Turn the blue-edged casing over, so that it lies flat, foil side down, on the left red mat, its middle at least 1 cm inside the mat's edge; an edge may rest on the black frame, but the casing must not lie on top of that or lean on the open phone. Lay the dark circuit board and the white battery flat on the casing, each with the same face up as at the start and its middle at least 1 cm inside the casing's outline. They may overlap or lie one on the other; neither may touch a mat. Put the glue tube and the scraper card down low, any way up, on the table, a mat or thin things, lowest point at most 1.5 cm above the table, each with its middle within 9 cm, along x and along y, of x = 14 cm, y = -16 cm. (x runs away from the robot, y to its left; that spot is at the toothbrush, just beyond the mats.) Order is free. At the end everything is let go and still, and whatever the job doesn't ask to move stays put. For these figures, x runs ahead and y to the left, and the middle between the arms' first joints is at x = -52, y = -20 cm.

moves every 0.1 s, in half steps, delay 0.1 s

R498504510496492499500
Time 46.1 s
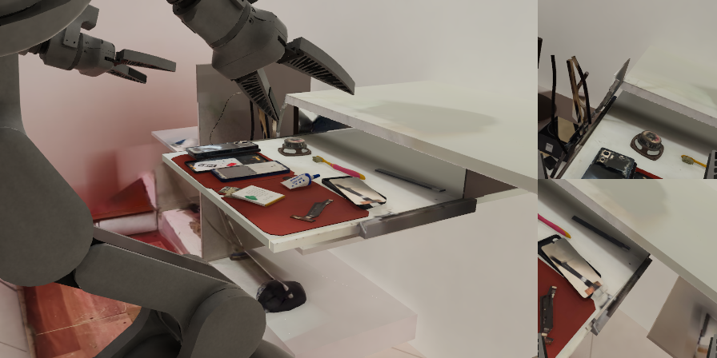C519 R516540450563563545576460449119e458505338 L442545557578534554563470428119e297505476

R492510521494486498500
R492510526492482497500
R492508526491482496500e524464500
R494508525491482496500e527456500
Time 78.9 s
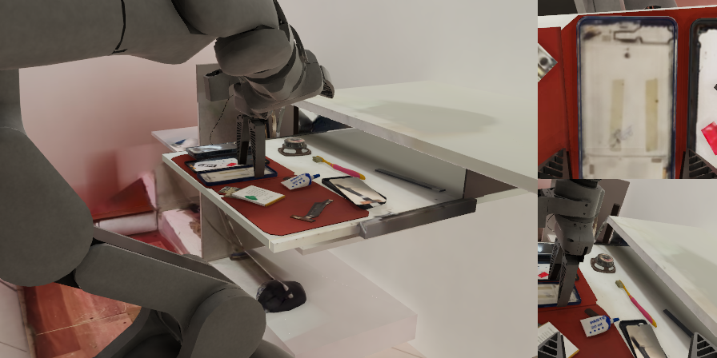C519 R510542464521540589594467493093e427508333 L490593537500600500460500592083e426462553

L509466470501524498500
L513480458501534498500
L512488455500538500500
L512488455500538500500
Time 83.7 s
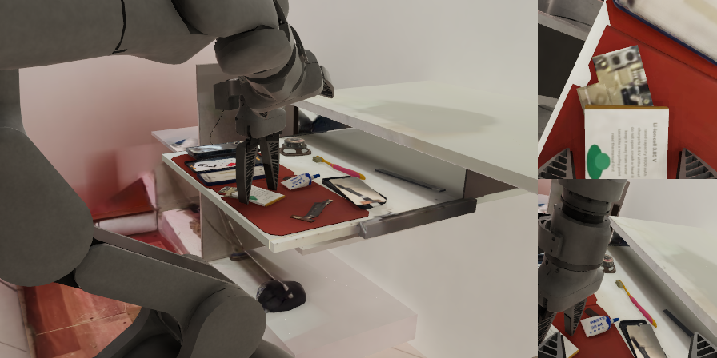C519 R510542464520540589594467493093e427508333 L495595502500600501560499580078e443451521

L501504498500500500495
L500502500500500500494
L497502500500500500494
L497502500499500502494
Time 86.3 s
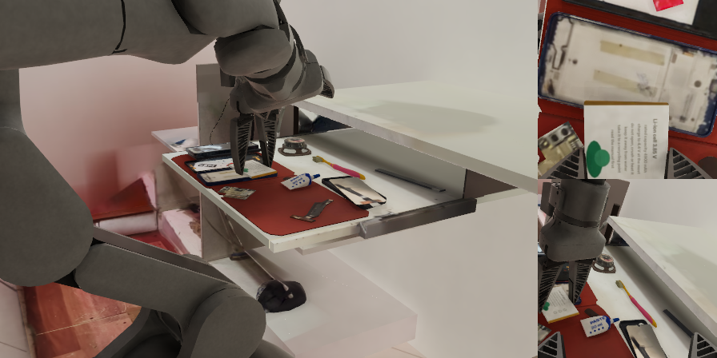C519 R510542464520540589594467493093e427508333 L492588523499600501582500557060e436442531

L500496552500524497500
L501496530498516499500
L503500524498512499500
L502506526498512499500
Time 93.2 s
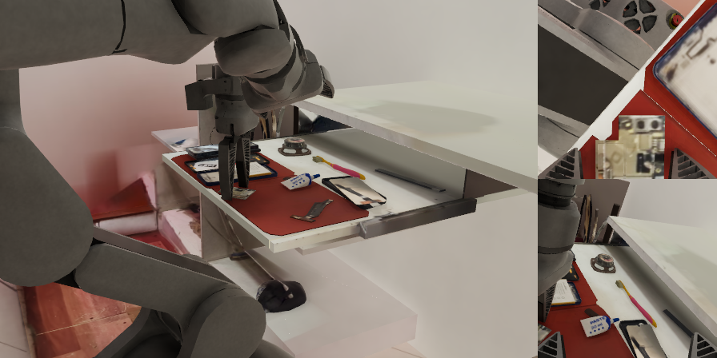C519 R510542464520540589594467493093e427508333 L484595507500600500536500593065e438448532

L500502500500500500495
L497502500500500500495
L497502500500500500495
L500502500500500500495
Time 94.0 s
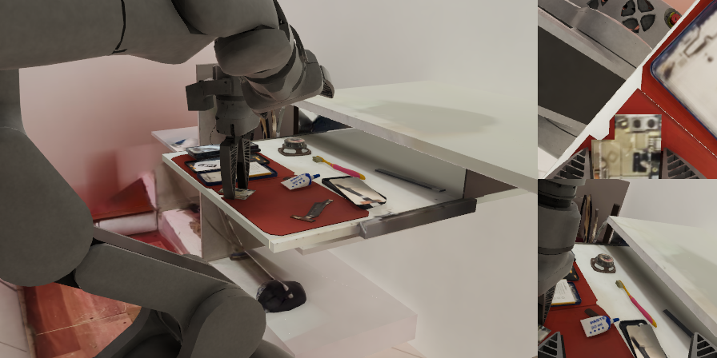C519 R510542464520540589594467493093e427508333 L484595507501600500537500593051e438448532

L500500500500500500495
L500500500500500500495
L500502500500500500507
hold
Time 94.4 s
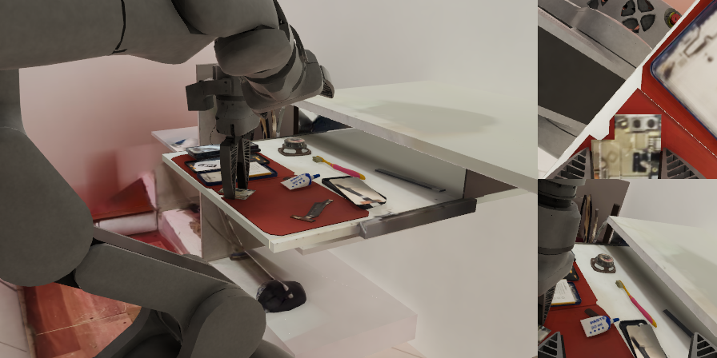C519 R510542464520540589594467493093e427508333 L484595507501600500537500593050e438448532

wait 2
L500490500
L500482500
L498464503500504500500
L495452507500506500500
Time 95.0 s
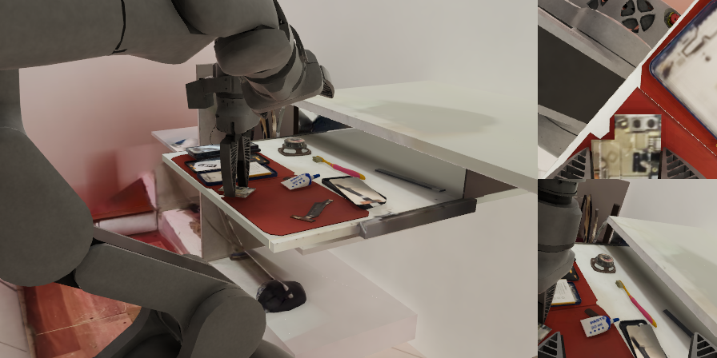C519 R510542464520540589594467493093e427508333 L484593507500600500537500593050e437446532

L491464520500518500500
L487480532501530498500
L479492537502536501500
L478494536499536502500
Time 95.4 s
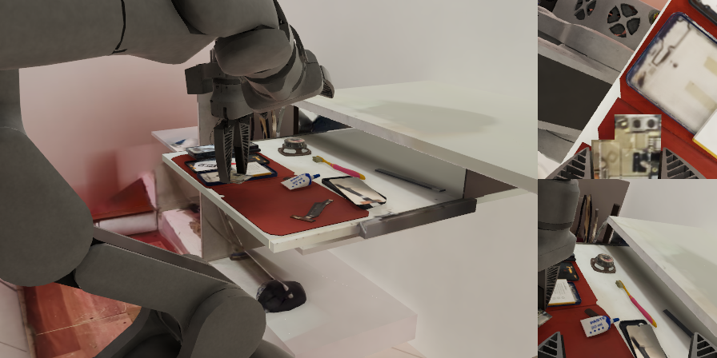C519 R510542464520540589594467493093e427508333 L482588511501600500552499586050e434442535

L476496537499536502500e475496536
L476496537500536500500
L475498536500536500500
L479498534500538500500
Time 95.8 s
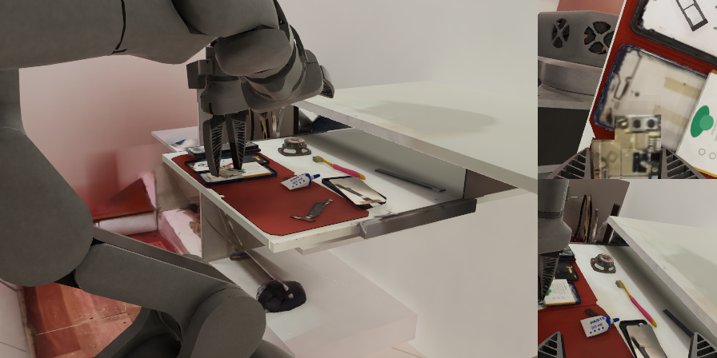C519 R510542464520540589594467493093e427508333 L478588519500600501573499569050e429441541

L483496532498538499500
L486494527497534500500
L492492519497522500500
L496500512498514499500
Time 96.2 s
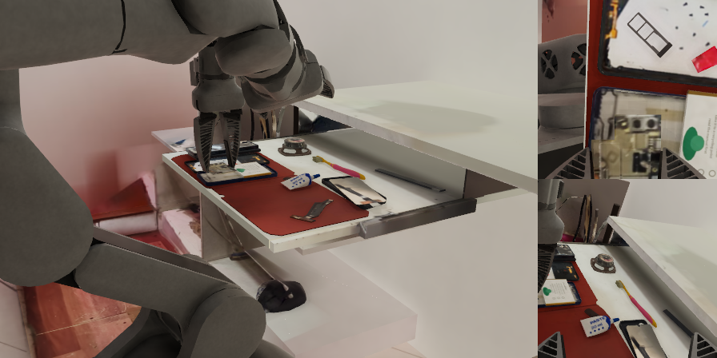C519 R510542464520540589594467493093e427508333 L474588526500600500587500549050e425438544

L498508510500512497500
L495510507500512500500
L497506505500508500500
L500506503
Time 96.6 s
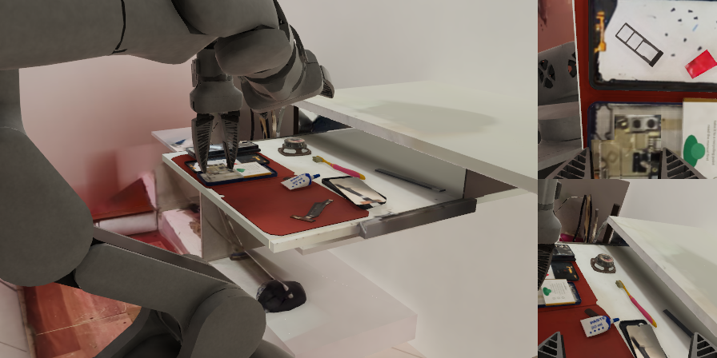C519 R510542464520540589594467493093e427508333 L473590528500600500591500542050e425438545

L502508501
L503510500
L503512500
L504512501
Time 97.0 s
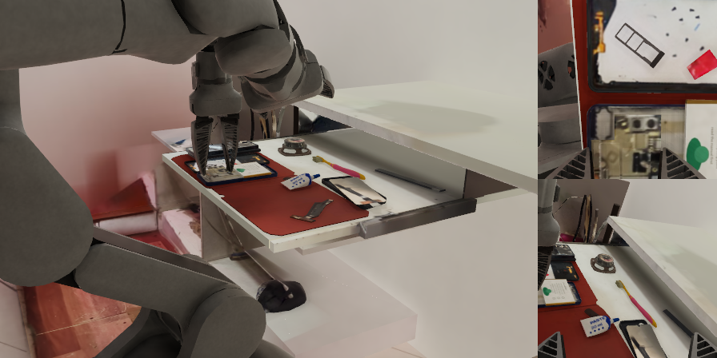C519 R510542464520540589594467493093e427508333 L473592528500600500591500541050e425439545

L503506502500500500514
L503502502500500500511
L502500501500502500506
hold
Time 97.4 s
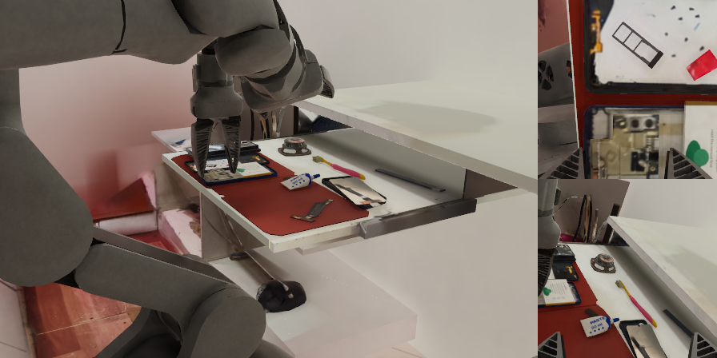C519 R510542464520540589594467493093e427508333 L473593528500600500591500541060e425440545

hold
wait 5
L501486498
L501472498501498498500
L517472497500484497500
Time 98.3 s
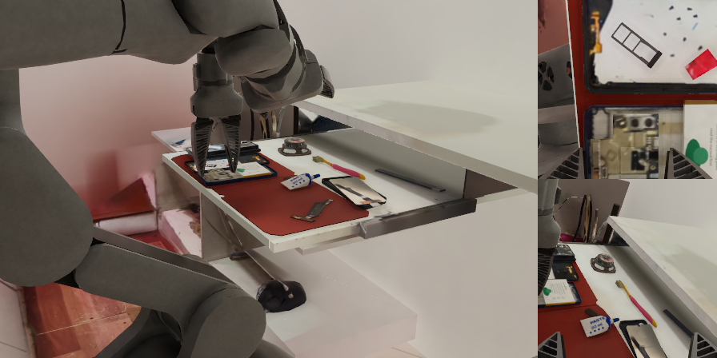C519 R510542464520540589594467493093e427508333 L473591528500600500592500540060e425439545

L529478496498470496500
L540488499499462494500
L536496498499460494500
L536500498498458496500
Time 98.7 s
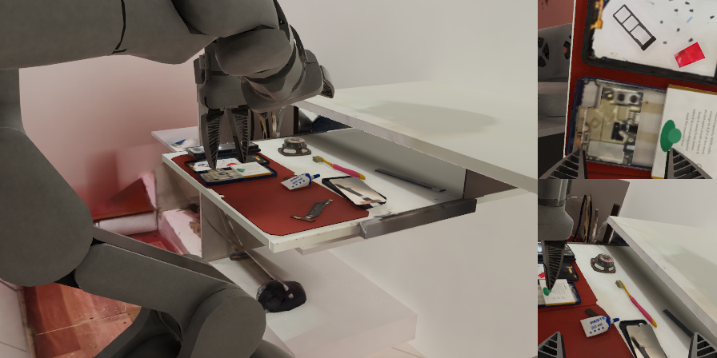C519 R510542464520540589594467493093e427508333 L480587526504600499582497558060e425439545

L534500497498458496500
L536500498498460496500
L535502495498462496500
L535500495498460496500
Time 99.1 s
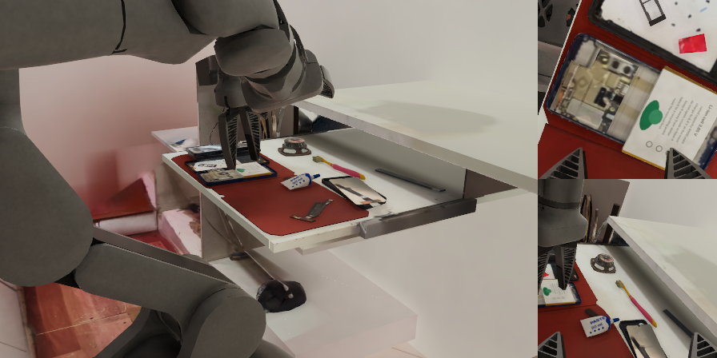C519 R510542464520540589594467493093e427508333 L488586525508600499562496579060e427443545

L535500495500460497500
L538498495500460497500
L537498492498462496500
L539498493499462494500e510520497
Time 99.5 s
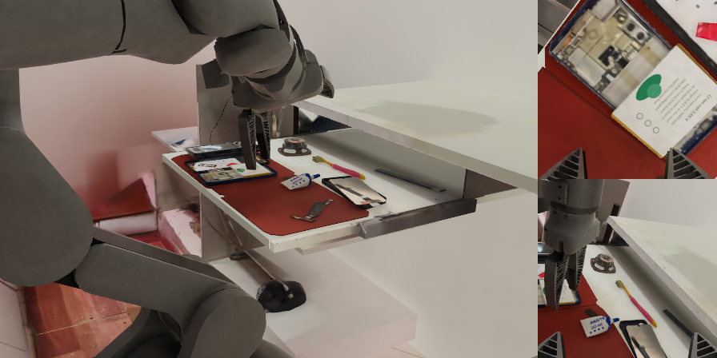C519 R510542464520540589594467493093e427508333 L496585524511599500536495593060e430446543

L542498493497460493500
L539500490496460495500
L540498491498460496500
L540498491499460494500
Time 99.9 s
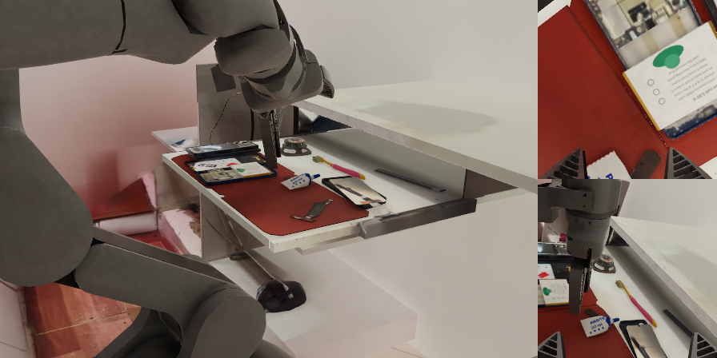C519 R510542464520540589594467493093e427508333 L504584523515599502509496600060e432449542

L542498493499462494500
L522500496498478496500
L519502497500480497500
L520500492498474499500
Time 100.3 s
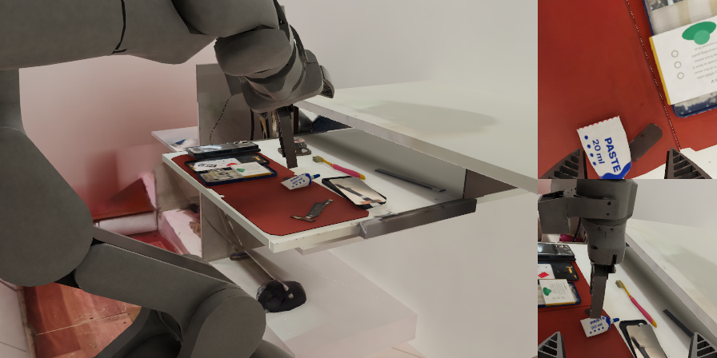C519 R510542464520540589594467493093e427508333 L511584522518598505487497599060e434450539

L523500492497476498500
L513500495498486499500
L511500495498488499500
L512500494498486499500
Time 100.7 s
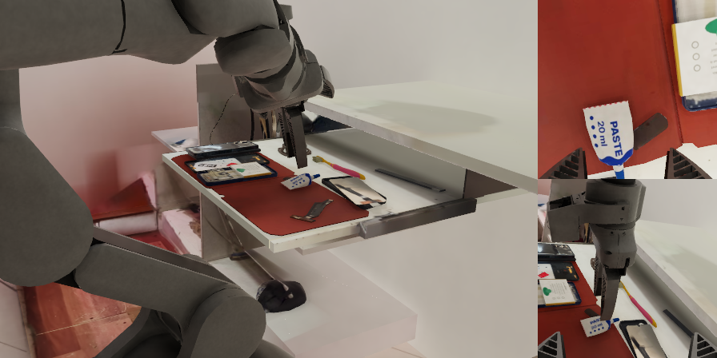C519 R510542464520540589594467493093e427508333 L515583521519598507474498597060e436452538

L512500494498486499500
L509500494498488499500
L507500493498490499500e500512503
L507500493498490499500
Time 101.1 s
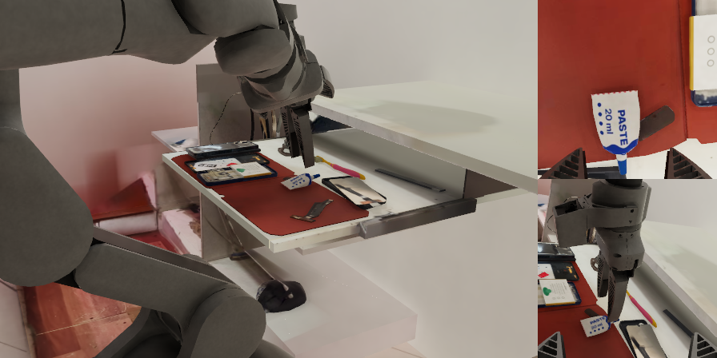C519 R510542464520540589594467493093e427508333 L518583521519598508466499594060e436453537

L505504496497488500500
L503502500497492500500
hold
L498502496
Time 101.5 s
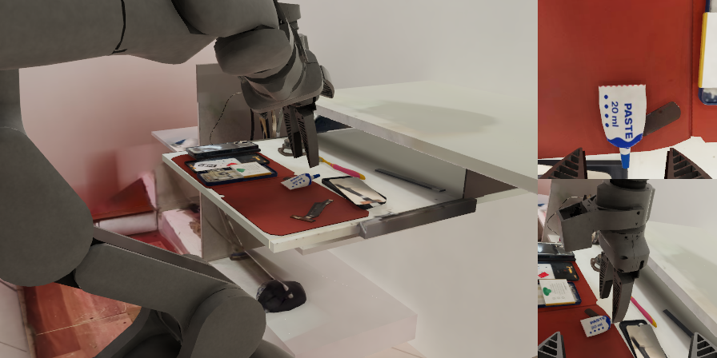C519 R510542464520540589594467493093e427508333 L519583521520598509461500592060e437454537

L498502496
L497500498
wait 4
L496518495500498500500
L495532494500496500500
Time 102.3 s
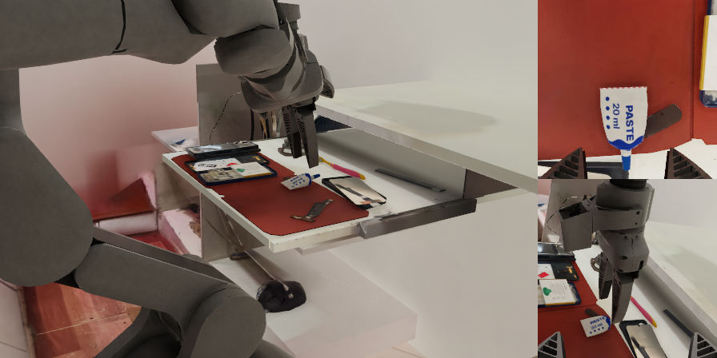C519 R510542464520540589594467493093e427508333 L519583520519598508460500592060e437454537

L492536494502496501500
L495530497
L498524499
L500520503
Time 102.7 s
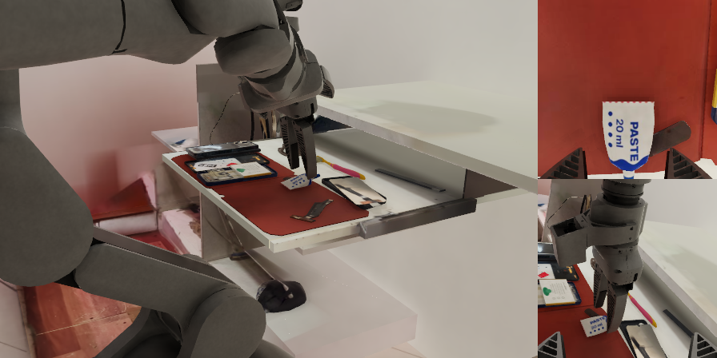C519 R510542464520540589594467493093e427508333 L518589519519598509458500591060e438457537

L503516502
L503514502
L503514502
L503514502
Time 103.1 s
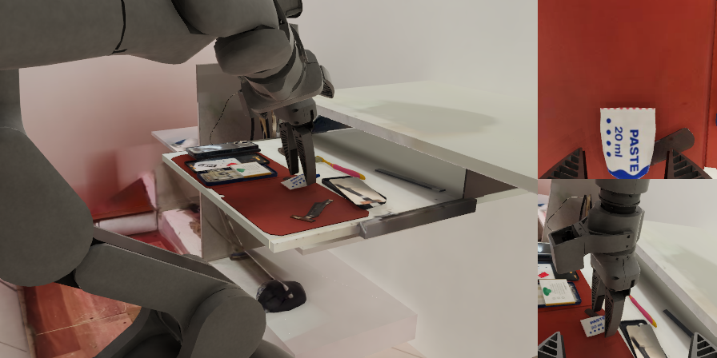C519 R510542464520540589594467493093e427508333 L518592519518598509458500591060e438459537

L502514501
L502510501
L503506502501500498495
L503502502501500498495
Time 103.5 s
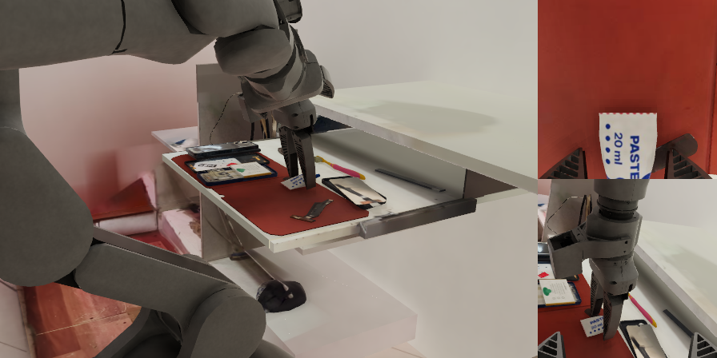C519 R510542464520540589594467493093e427508333 L518594519519598509458500591059e439460536

L502502501500502500494
L500502503500502500494
L500502503500502500494
L499502502500500500494
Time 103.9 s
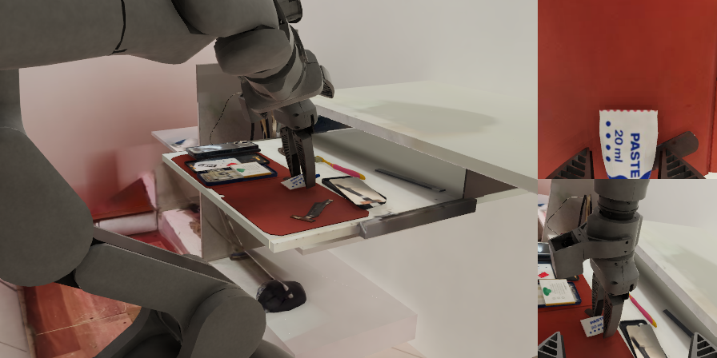C519 R510542464520540589594467493093e427508333 L518594519519598509458500591048e439461536

L499500502500500500494
L499500502500500500494
L500500500500500500494
L500500500500500500494
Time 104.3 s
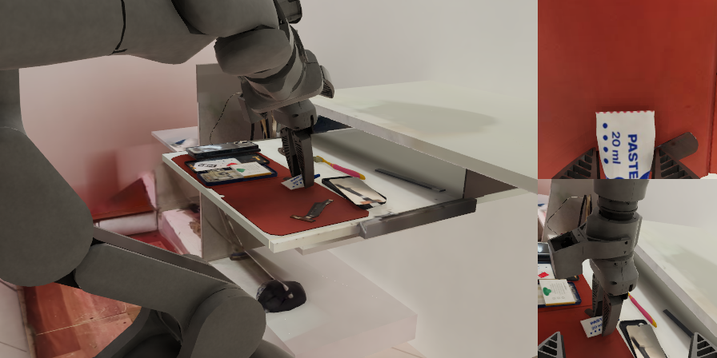C519 R510542464520540589594467493093e427508333 L518594519519598509458500591039e439461536

L500500500500500500494
L500500500500500500495
L500500500500500500495
L500500500500500500507
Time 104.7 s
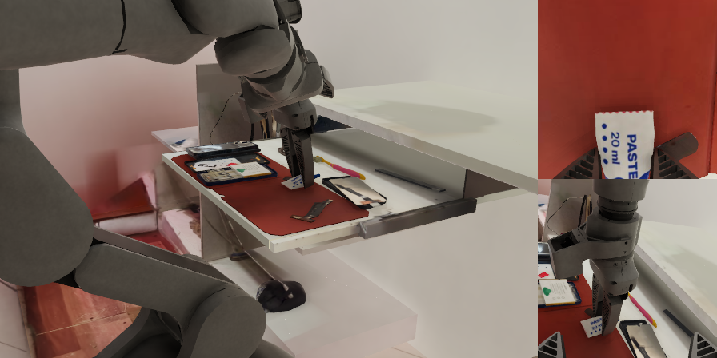C519 R510542464520540589594467493093e427508333 L518594519519598509458500591037e439461536

hold
hold
hold
L500490500
L500480500
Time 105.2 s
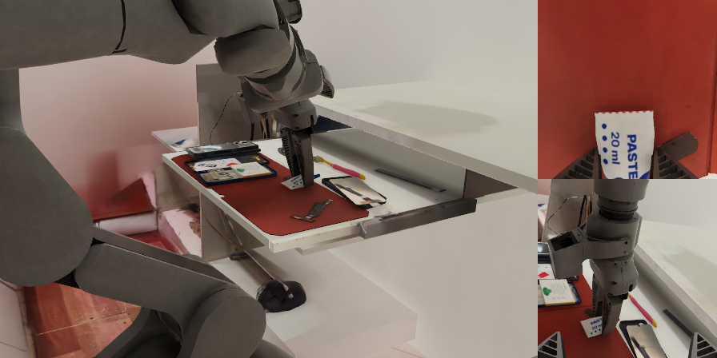C519 R510542464520540589594467493093e427508333 L518594519519598509458500591037e438460537

L501462506
L501448508
L506458533
L509472557
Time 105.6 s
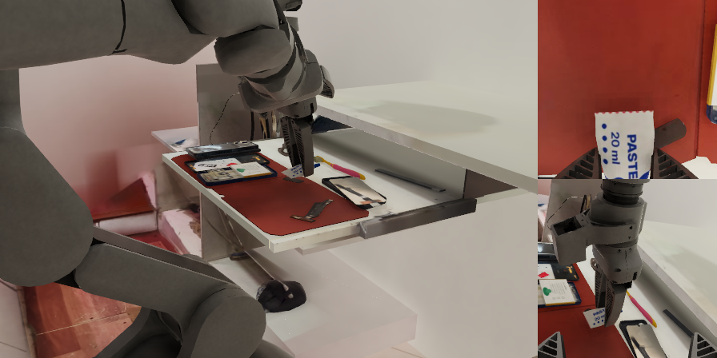C519 R510542464520540589594467493093e427508333 L518588521519598509458500591037e437457538

L510488573
L508496579
L506500565
L504506557
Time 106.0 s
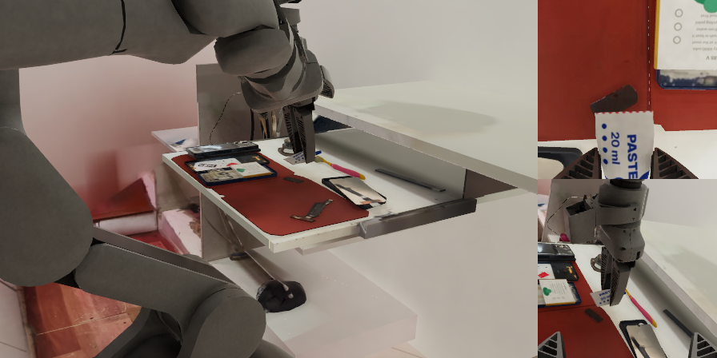C519 R510542464520540589594467493093e427508333 L519585534519598509458500591037e436456540

L503510548
L502512543
L501508523
L500514510
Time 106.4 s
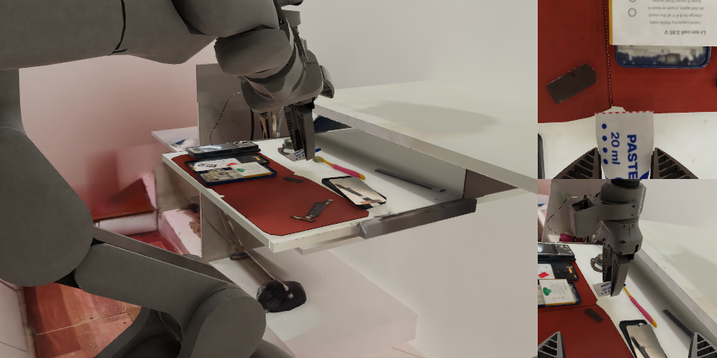C519 R510542464520540589594467493093e427508333 L520587543519598509458500591037e436459540

L500520503
L499522504
L500518503
L500512500e499516504
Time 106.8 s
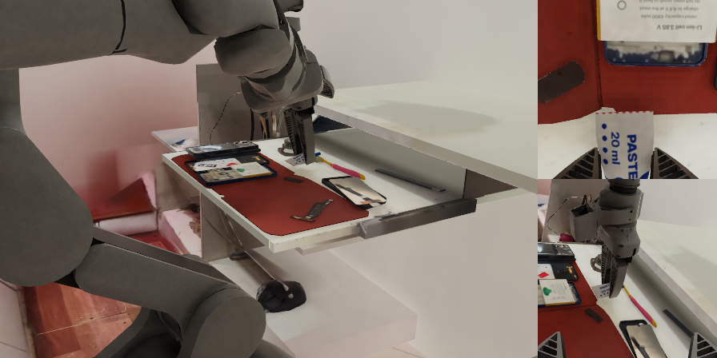C519 R510542464520540589594467493093e427508333 L520590545519598509458500591037e436461540

L500510497e499514504
L494514501
L498514503
L500512503
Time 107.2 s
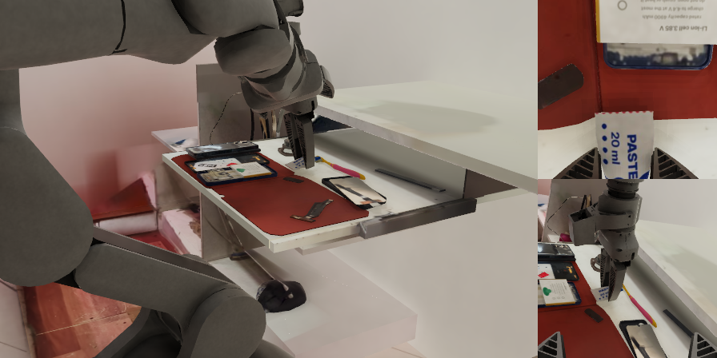C519 R510542464520540589594467493093e427508333 L520592545519598509458500591037e437463540

L501510498
L500506497500500500515
L501502498500500500515
L503500500500500500510
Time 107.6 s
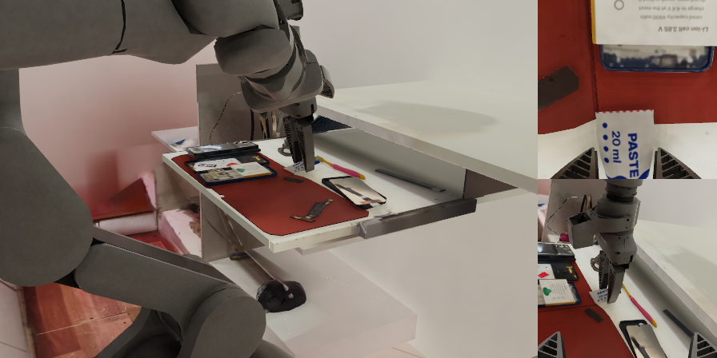C519 R510542464520540589594467493093e427508333 L520594545519598509458500591046e437464540

hold
hold
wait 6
L500484500
L500470500
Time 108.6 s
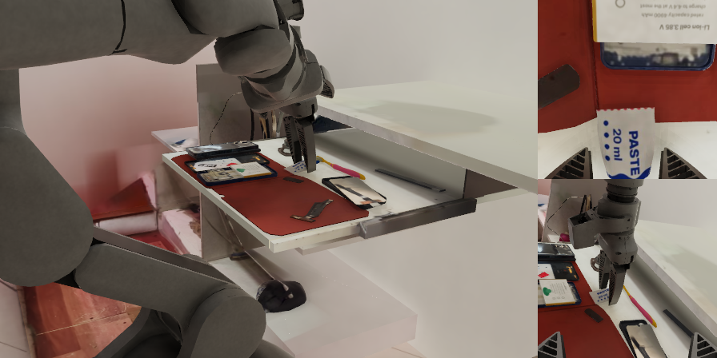C519 R510542464520540589594467493093e427508333 L520594545519598509458500591051e437464540

L500460493502508501500
L499458487500516503500
L499470480499528504496
L499484477501536506500
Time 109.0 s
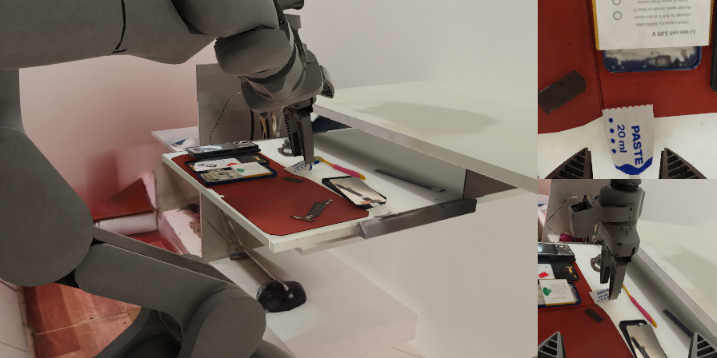C519 R510542464520540589594467493093e427508333 L519588543517598508466499594050e437461539

L496492471501540508494
L497492469501540508500
L496492468500538507495
L496494468500538507500
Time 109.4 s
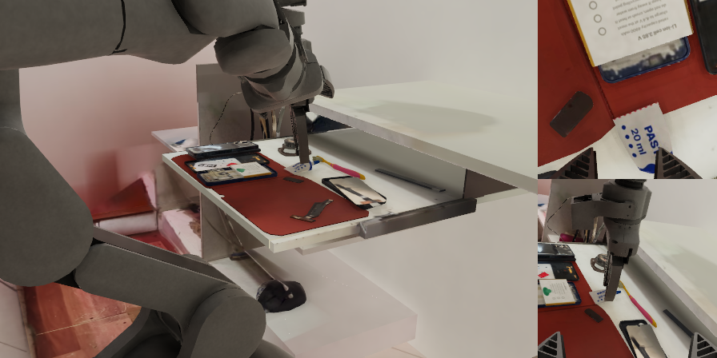C519 R510542464520540589594467493093e427508333 L519587538514599504493497600043e441460531

L496494471501538508495
L499492467501538508500
L499492467500540507495
L499492467500540507500
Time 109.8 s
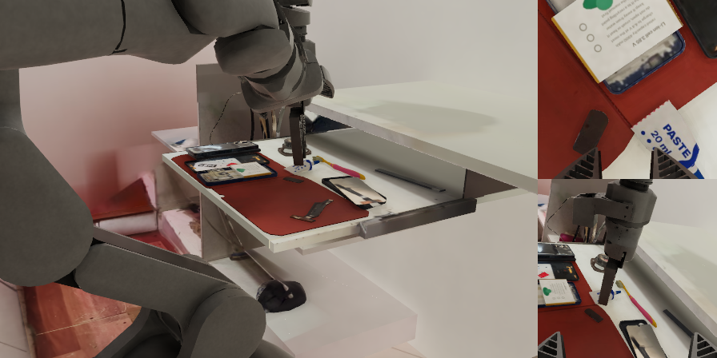C519 R510542464520540589594467493093e427508333 L517587533508600502521497598036e444459523

L501492467501536506495
L505492469499530504500
L504494476500526503500
L508494486500516500500
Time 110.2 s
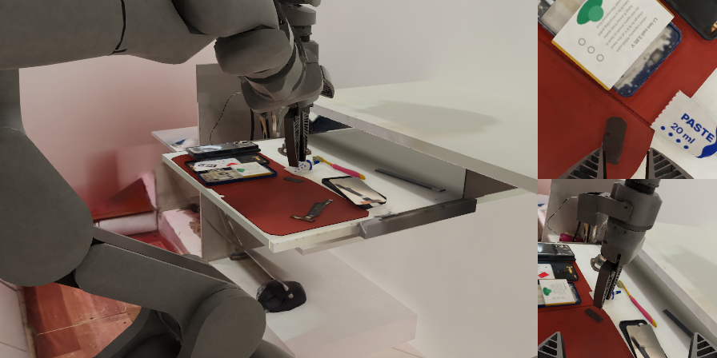C519 R510542464520540589594467493093e427508333 L515587528503600500543498590030e446459517

L505494486500512500500
L502496490499514502500
L503496485499518502500
L505494486500518503500
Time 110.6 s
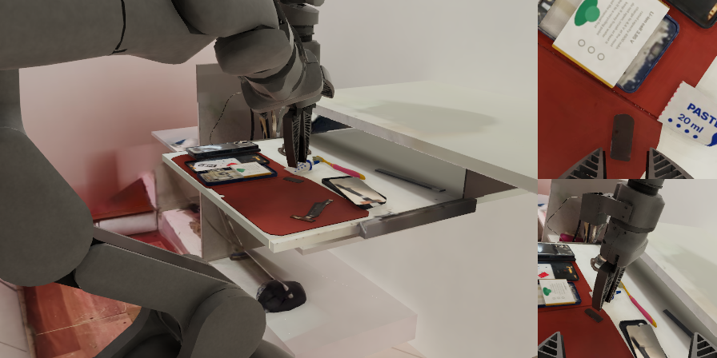C519 R510542464520540589594467493093e427508333 L515586526501600500552499586030e446459514

L503494485500516503500
L507496490500510500500
L507496497
L504496498
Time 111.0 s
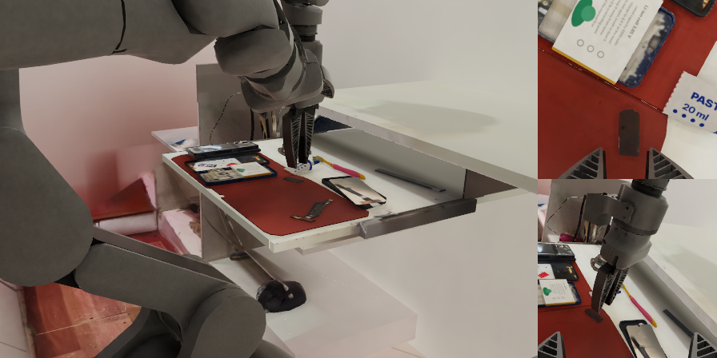C519 R510542464520540589594467493093e427508333 L515586524500600500559500581030e447459512

L504498498
L504498498
L504498498
hold
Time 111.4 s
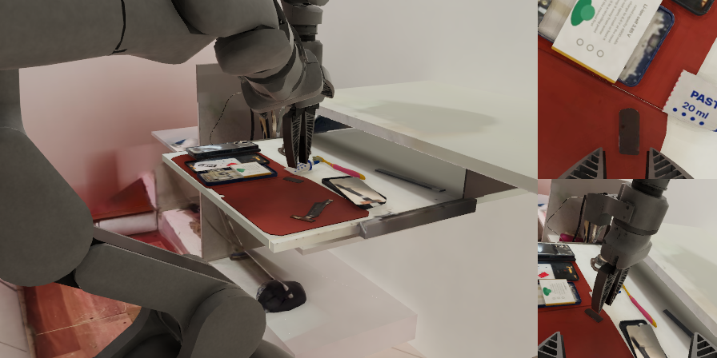C519 R510542464520540589594467493093e427508333 L515586524500600500559500581030e446459512

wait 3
L494516505
L489528509
L484530509
L486528502
L490524500
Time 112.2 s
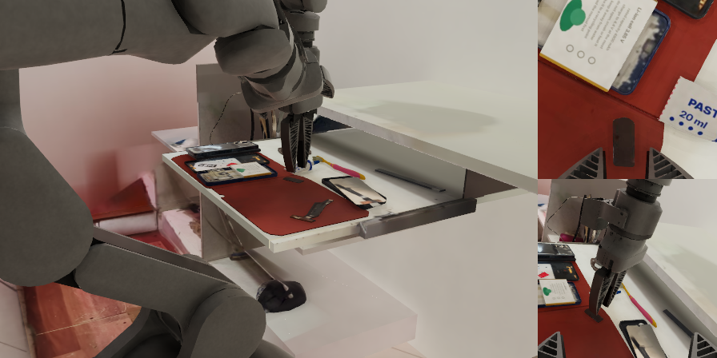C519 R510542464520540589594467493093e427508333 L514590526501600501560499580030e446460514

L491522499e499512516
L493520500e497512518
L488520506
L490514508
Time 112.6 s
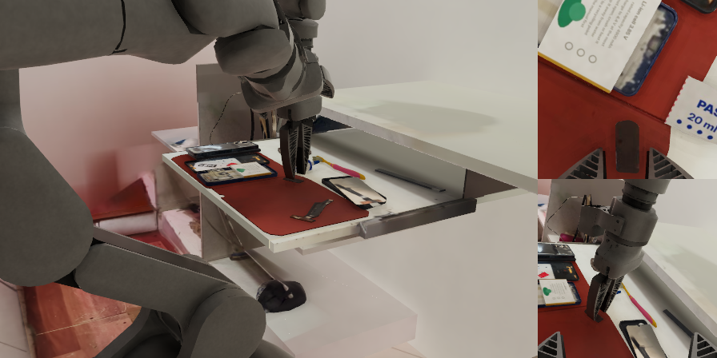C519 R510542464520540589594467493093e427508333 L514593525501600500560500580030e446462516

L495512507
L495514507
L497514505
L498508503
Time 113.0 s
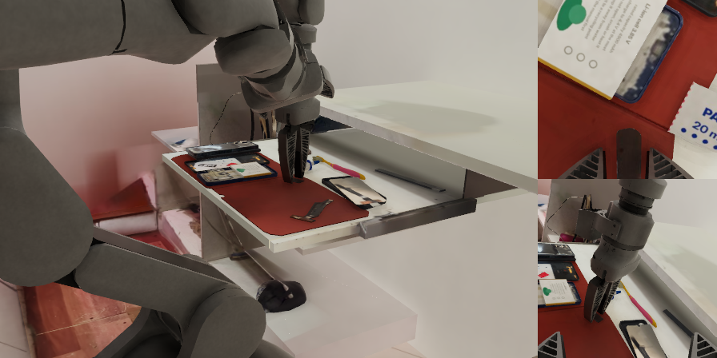C519 R510542464520540589594467493093e427508333 L513595526500600500559500580030e446463516

L498506503
L499504502
L499504502
L499504502
L499504502
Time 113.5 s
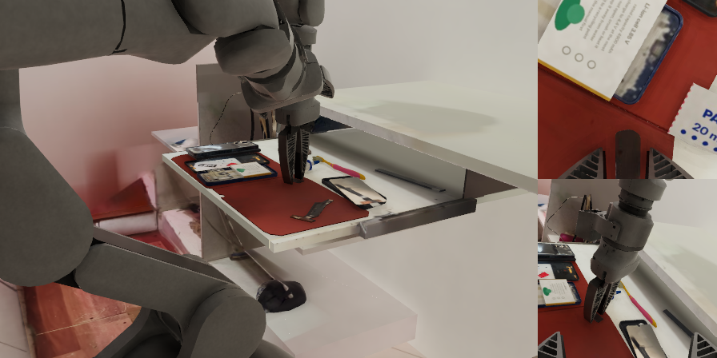C519 R510542464520540589594467493093e427508333 L513595526500600500559500581030e446464516

L499504502
L497504500
L496504502
L498504503
L498504503
L497504500
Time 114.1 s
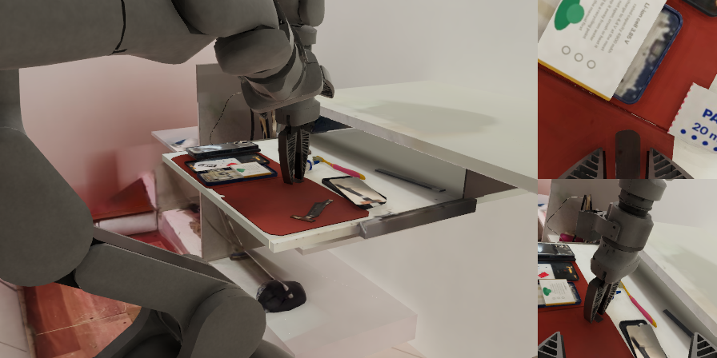C519 R510542464520540589594467493093e427508333 L513595526500600500559500581030e446464516

L498504503
L498504503500500500495
L497504500500500500495
L497504500500500500495
L499500504500500500495
L499500504500500500495
